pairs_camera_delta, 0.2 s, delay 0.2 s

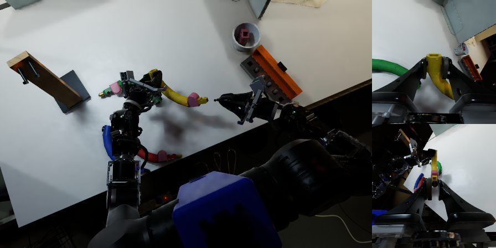R 111 -73 758, -90 -29 33, 44 -56 70, 12. L -102 -154 825, 34 -75 57, 83 -5 -56, 30. Camera 919, 0 -16 -99

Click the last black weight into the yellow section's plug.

R: position x=-6 y=-1 z=+3 rotation rx=+0.1 ry=+0.3 rz=+0.4 grip=-12 | L: position x=+0 y=+0 z=+0 rotation rx=+0.0 ry=+0.0 rz=+0.0 grip=-30
